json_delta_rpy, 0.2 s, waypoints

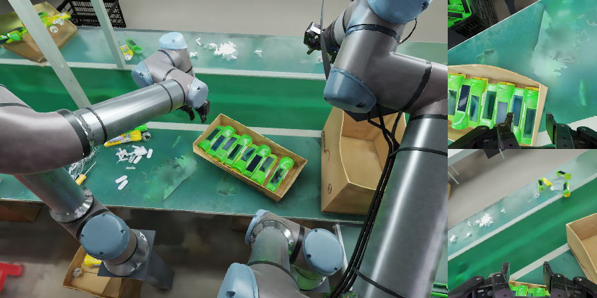R 397 -249 553, 65 1 -76, -38 -87 -33, 49. L 465 100 209, -10 -20 -98, 37 90 -22, 47. Camera -176 -35 936, 57 3 -82, 7 -100 1

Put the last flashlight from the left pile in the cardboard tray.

{"right": {"position": {"x": 0.0, "y": 0.1, "z": -0.1}}, "left": {"position": {"x": -11.3, "y": 92.1, "z": 11.6}, "rotation": {"roll": -1.3, "pitch": -0.4, "yaw": 2.5}, "grip": 0.53}}
